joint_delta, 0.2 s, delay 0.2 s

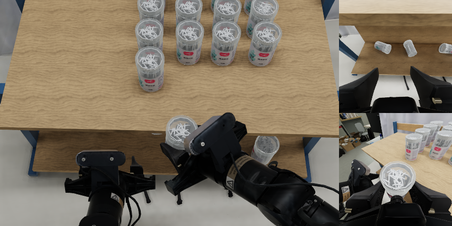R joints 45 75 -63 -6 22 14, 289 -11 329, 64 60 -49, 63 -76 -11, 49. L joints -53 82 -45 65 43 -97, 302 116 197, 78 0 -63, -1 -100 -1, 66. Camera 5 20 989, 45 -2 -89, -5 -100 0

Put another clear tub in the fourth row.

R439558390417567554458 L470665436546520380501
